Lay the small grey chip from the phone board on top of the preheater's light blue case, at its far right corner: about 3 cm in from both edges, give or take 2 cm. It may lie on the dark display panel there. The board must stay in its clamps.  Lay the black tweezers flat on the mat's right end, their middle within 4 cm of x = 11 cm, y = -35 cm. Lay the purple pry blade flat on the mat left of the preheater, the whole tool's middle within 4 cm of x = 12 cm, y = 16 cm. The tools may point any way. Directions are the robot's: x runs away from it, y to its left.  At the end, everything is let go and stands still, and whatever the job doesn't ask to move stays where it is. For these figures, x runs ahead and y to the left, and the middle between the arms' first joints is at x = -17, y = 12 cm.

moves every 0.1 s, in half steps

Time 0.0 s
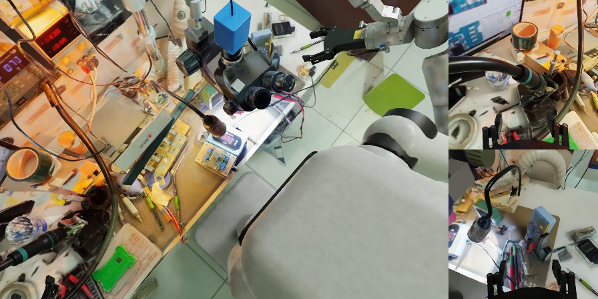C575 R557651361425561526532500595070e636640277 L396657210462560570587498549070e483657139

R507512517500492493500
R515524533502482487500
R526542556500470477487e529414585
R537556574501462469487e525390613
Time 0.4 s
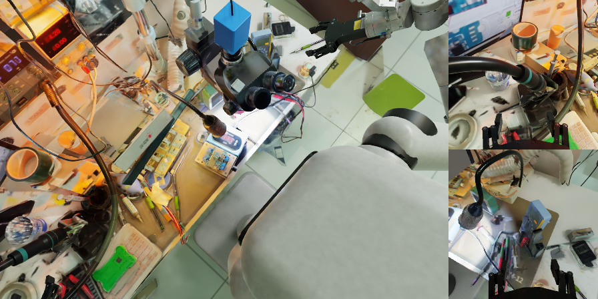C575 R560654368427566518521496598066e639632286 L396657210462560570587498549070e483657139

R542566580499458463483
R541568581497458464490
R537562583499460466485
R537560583501460467490e446428620
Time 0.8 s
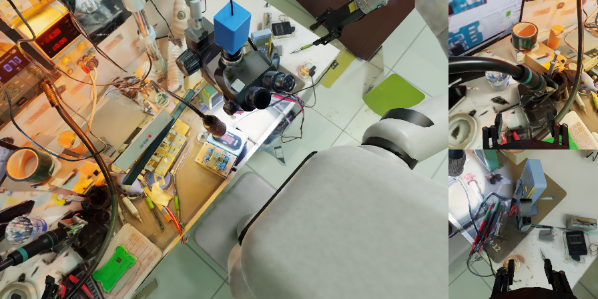C575 R569668386444583497486494599044e635614313 L396657210462560570587498549070e483657139

R536560581501460467486e429422616
R538566580501460467490
R524546544498476478494
R518566527495482480493
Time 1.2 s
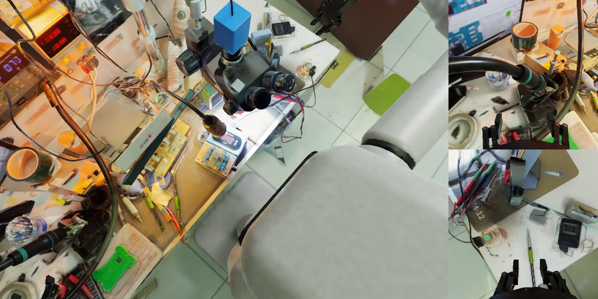C575 R575678399461591488463496593032e621604332 L396657210462560570587498549070e483657139

R522586533498478480494
R509580527500484484500
R500562512499494491500
R498542501
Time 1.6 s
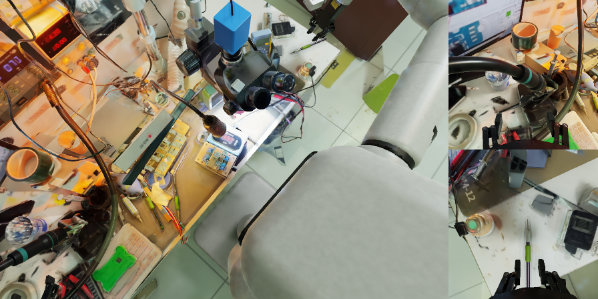C575 R577692403469594485455500589027e611604340 L396657210462560570587498549070e483657139

R502530499
R499516498
R501506497
hold
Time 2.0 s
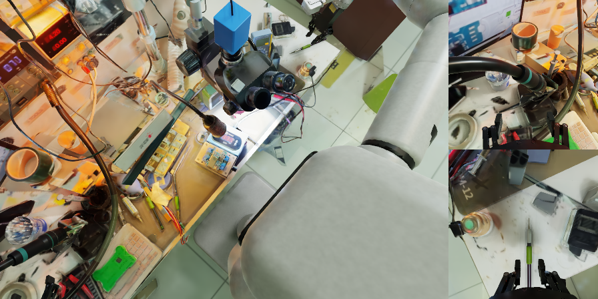C575 R577695403470594484455500589027e609604341 L396657210462560570587498549070e483657139

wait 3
R495510499
R490520499
R485530495
R485538495
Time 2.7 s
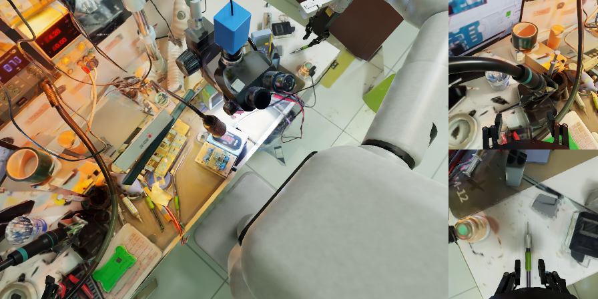C575 R575699402469594485455500589027e608604342 L396657210462560570587498549070e483657139

R491536496
R496530498
R499522498
R500516500
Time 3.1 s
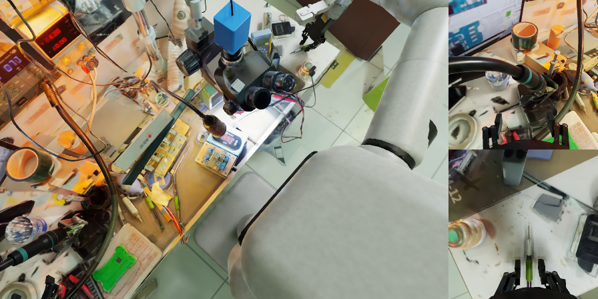C575 R574704402469594484455500589027e604605344 L396657210462560570587498549070e483657139

R500508500500500500493
R500506500502500499493
R498504501500500500487
R500502500500500500491e483488507
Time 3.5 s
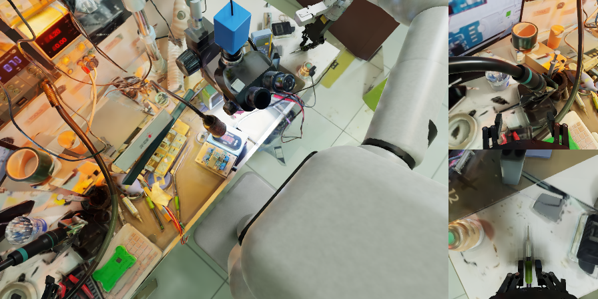C575 R573705402469594485455500589018e603605344 L396657210462560570587498549070e483657139

R502502499499500498483e485488506
R497496502502498499487
R492496502501500502491
R497498502500500500491
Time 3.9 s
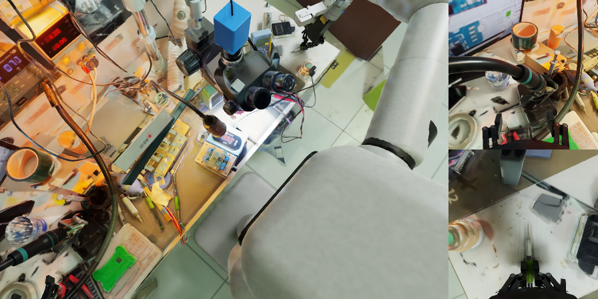C575 R573706402469594485455499589010e602603345 L396657210462560570587498549070e483657139

R503502498499500498491
R502490499
R500478500
R497450502
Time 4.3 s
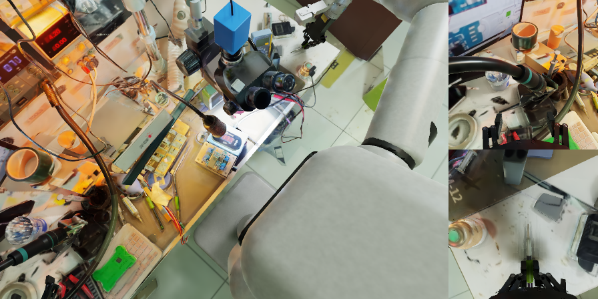C575 R574703402471594484455501589010e603602344 L396657210462560570587498549070e483657139

R497428502
R490418506501502506491e536476479
R488420507502502508491e533482481
R491450508
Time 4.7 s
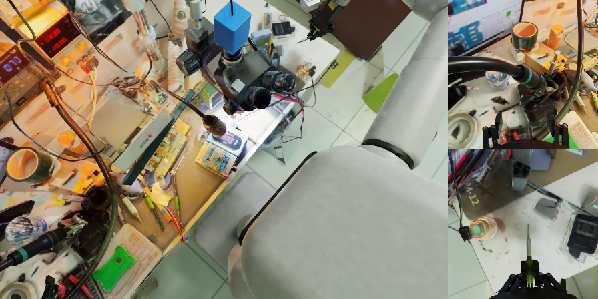C575 R575690402471594484455501589010e609598341 L396657210462560570587498549070e483657139

R488478507
R496496500
hold
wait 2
R488494479499500503491
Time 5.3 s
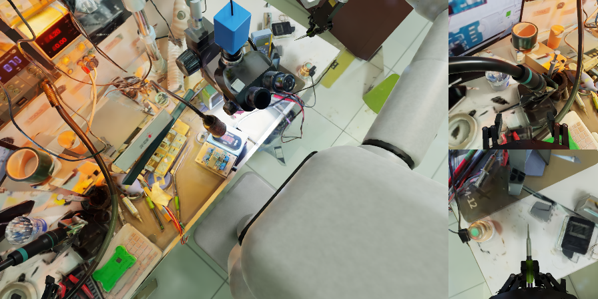C575 R574688401470594485455500590010e612599339 L396657210462560570587498549070e483657139

R476490459497500506491
R448478431496500516491
R433470414495500519491
R421464405495502526491
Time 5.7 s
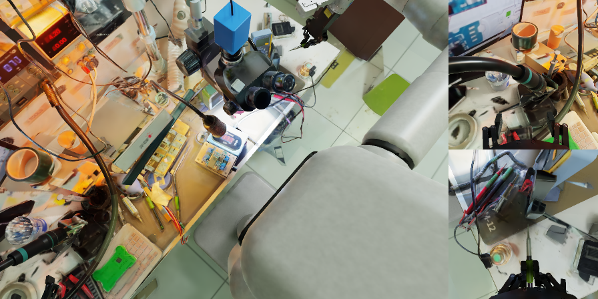C575 R564684387462591481456500590010e623610329 L396657210462560570587498549070e483657139

R435470401493502523491
R458488390489504521491
R463488387488508523491
R472486386490514529491
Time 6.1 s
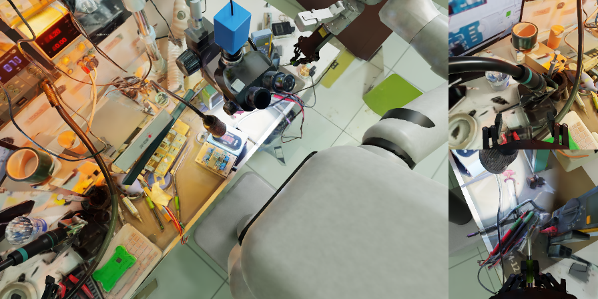C575 R555681368450584477459500591010e632618318 L396657210462560570587498549070e483657139

R480488384490518534491e555526384
R488494382488520535491e549506374
R499504377485518530491
R486504383487514529491
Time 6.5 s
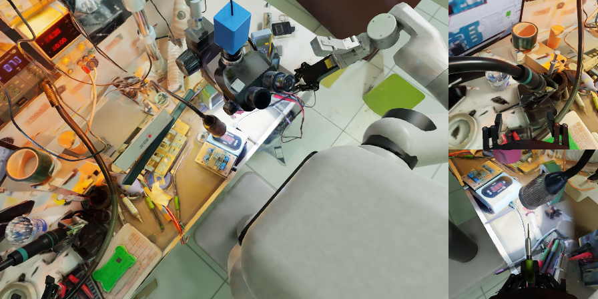C575 R551678342427565479471498596010e641623291 L396657210462560570587498549070e483657139

R470504386488510528491
R455504389490504522491e507492426
R447504394491498519491e503490447
R441508396492492514491
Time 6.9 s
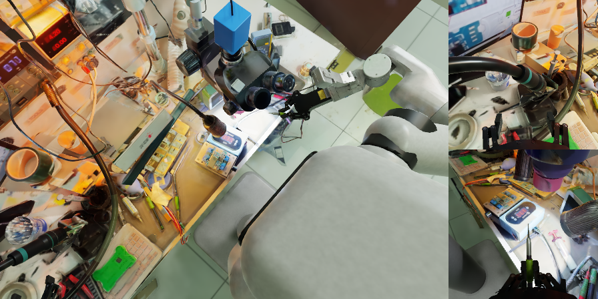C575 R543679323418552477473499596010e643624277 L396657210462560570587498549070e483657139

R435508401494490513491
R429506403495486512491
R427506404497482511491
R429506403498478508491
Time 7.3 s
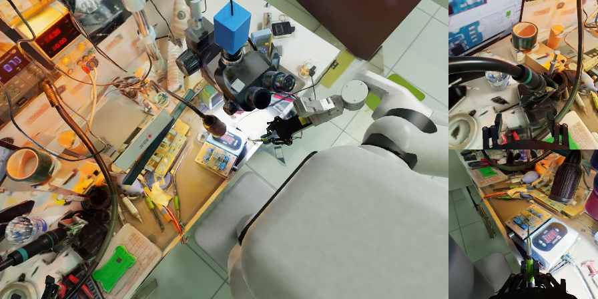C575 R527682301417545467463500593010e641628278 L396657210462560570587498549070e483657139

R430506402499474505491
R432506401499470503491
R433506402502466503491e466558571
R433508402505464501491e452570580
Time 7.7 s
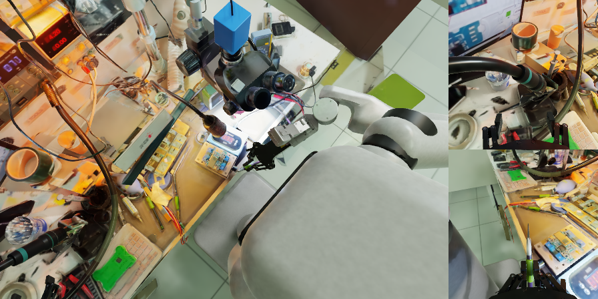C575 R516685283424545452447501585010e638635288 L396657210462560570587498549070e483657139

R431506403506462499491
R429504407515460498491
R425504412523462500491
R418498421533464508491
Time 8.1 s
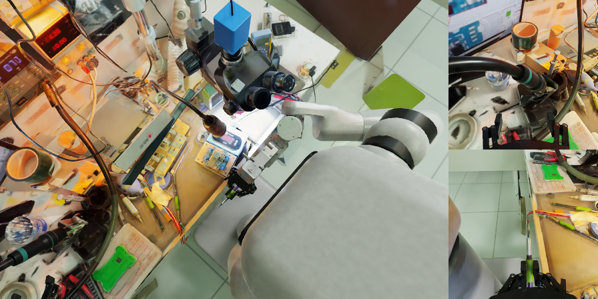C575 R502689261443555438424495565010e619653304 L396657210462560570587498549070e483657139

R415492427537466515491
R420494447539472519491
R426498465540474521491
R434506490541476522491
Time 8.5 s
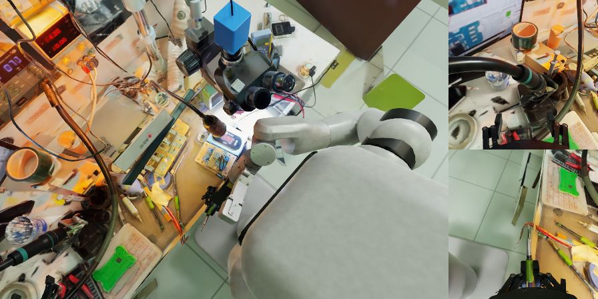C575 R488691252448566445415469543010e597665311 L396657210462560570587498549070e483657139

R439510511541478522491
R446518527542482524491
R449520535542482524491
R455530545543484521491
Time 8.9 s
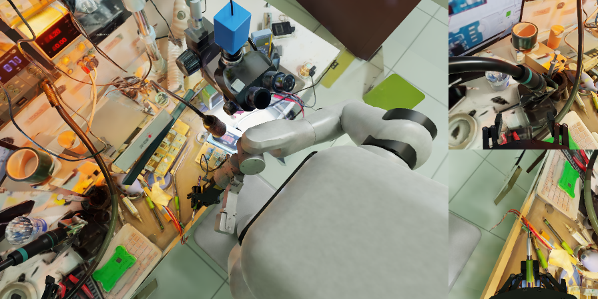C575 R479694256444571457417448522010e586665316 L396657210462560570587498549070e483657139

R458534555543484521491
R472534547531490514491
R483534538521494508491
R492528521512498505491
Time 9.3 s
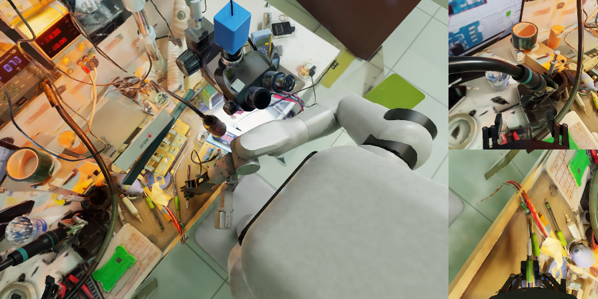C575 R472701265438573470423436501010e583663320 L396657210462560570587498549070e483657139

R498526513
R502518503
R503514501
R503510501
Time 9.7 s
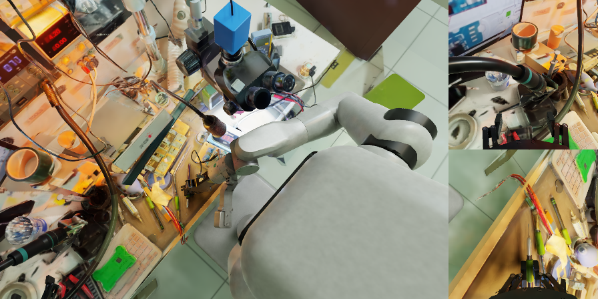C575 R472703266438573471424436501010e583663320 L396657210462560570587498549070e483657139

R501506502
hold
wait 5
R502500499500500500514
hold
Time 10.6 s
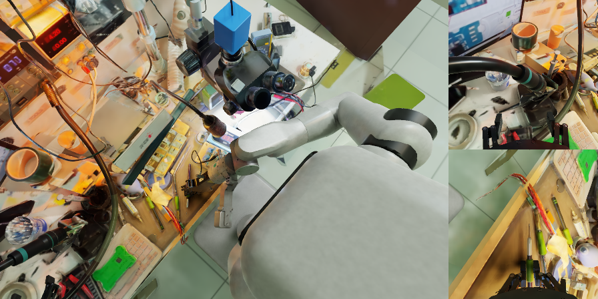C575 R472704266438573471424435501016e583663320 L396657210462560570587498549070e483657139

R500498500500498500506
R503498501
R502498503
R500494504
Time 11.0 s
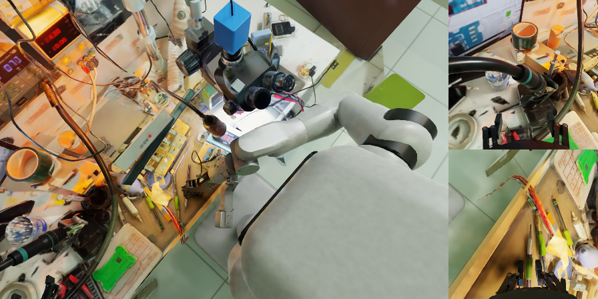C575 R472704265439573470423436500018e584663320 L396657210462560570587498549070e483657139

R506488506
R510480508
R515468491
R521460473
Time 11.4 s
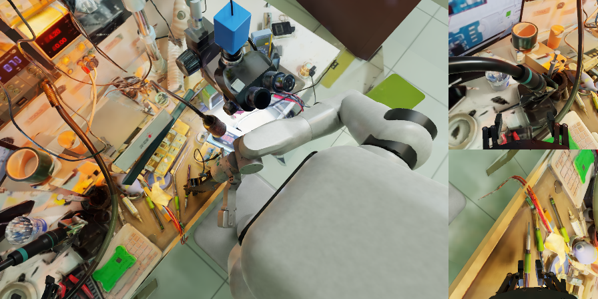C575 R475700265439574471423436500018e585662321 L396657210462560570587498549070e483657139

R515472475
R505488485
R500496496
R500496496
R500496496
R500496496
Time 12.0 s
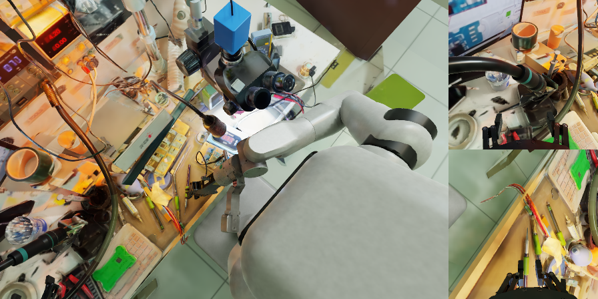C575 R476697263439573471423436500018e585662320 L396657210462560570587498549070e483657139

hold
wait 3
R506496494492504495500
R514492489483508491500
R523484484471514487500
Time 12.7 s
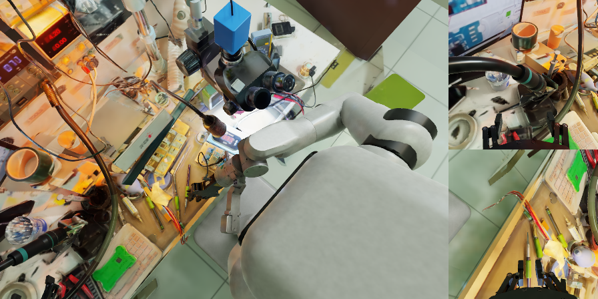C575 R478696261440573468421438506018e586663320 L396657210462560570587498549070e483657139

R530482480464518482500
R535484484460520479500
R537484488460520479500
R542486496461522481505
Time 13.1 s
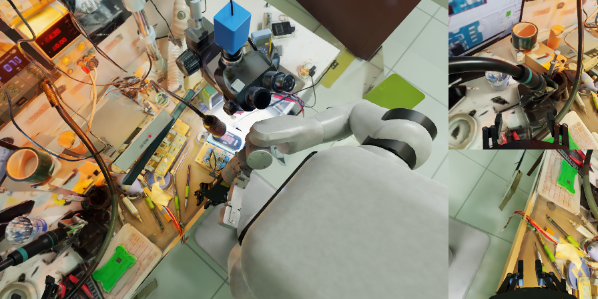C575 R484692257445570454416455531018e592664315 L396657210462560570587498549070e483657139

R544486500460522484505
R550488510459522485505
R555490519459522485500
R564494537458524488500
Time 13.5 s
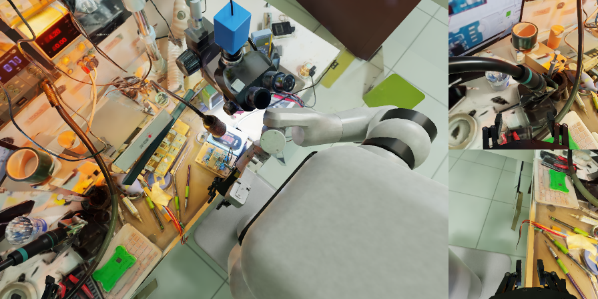C575 R495687258444557440420480557024e610658309 L396657210462560570587498549070e483657139

R572496551458526492500
R580504569466534494500
R588508578473538493500e616388448
R593512580483540494500e601384431
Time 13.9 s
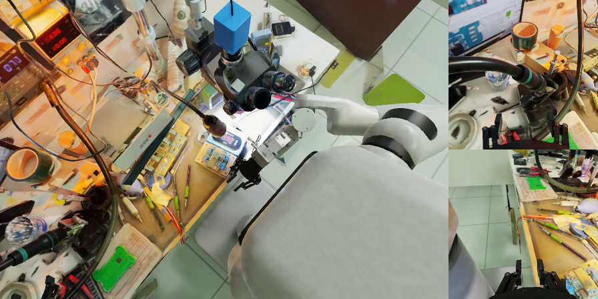C575 R508684272429543444436495577024e631640300 L396657210462560570587498549070e483657139

R588512583489544497500
R579514574491546496500
R565518571494550494500
R551518563495552496500
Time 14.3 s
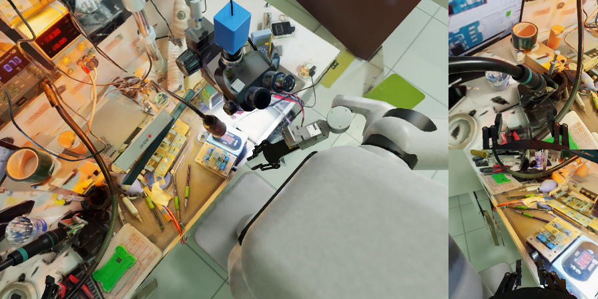C575 R521686288415541468464499593024e642624281 L396657210462560570587498549070e483657139

R540516555495552499500
R531516549496552500500e490484373
R526518545497552502500e478494372
R518516543497554502500
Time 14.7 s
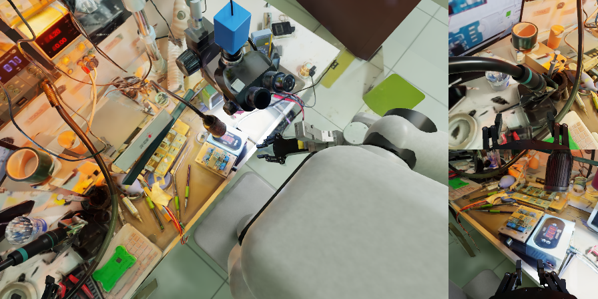C575 R527689297408540499500501600024e641620258 L396657210462560570587498549070e483657139

R518518538498552501500
R513516534500550500500
R511518531499552498500e452498407
R510516529497552499500e452498419
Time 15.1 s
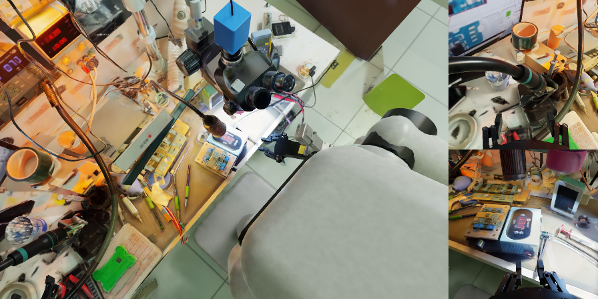C575 R529692304414540532535500594024e634619241 L396657210462560570587498549070e483657139

R508514530497552499500
R505514520499538498500
R504510514499528498500e493504492
R503508512499520498500e514504520
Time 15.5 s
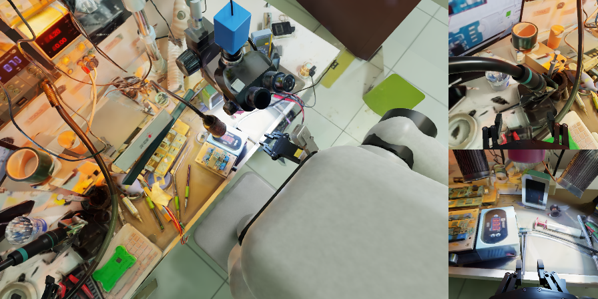C575 R531695309426542553558500581024e628619233 L396657210462560570587498549070e483657139

R497504502499510498500
hold
Re509502511
Re510502513
